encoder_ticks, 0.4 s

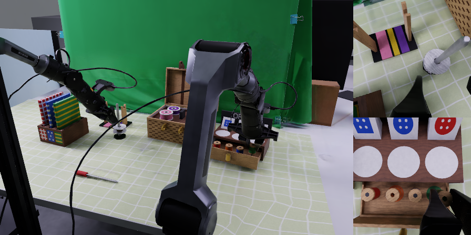R joints -10 108 -67 4 25 -6, 441 -374 64, 47 -7 -88, -14 -99 0, 22. L joints -22 105 -65 3 20 -3, 421 131 89, 53 -20 -82, -37 -93 -1, 65. Camera -370 -413 490, 87 31 -39, 34 -94 0
1940,3282,1283,2090,2331,1985,22,1794,3240,1311,2085,2276,2017,65

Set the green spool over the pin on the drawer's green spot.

1939,3288,1285,2101,2326,1973,0,1794,3240,1311,2085,2276,2017,65
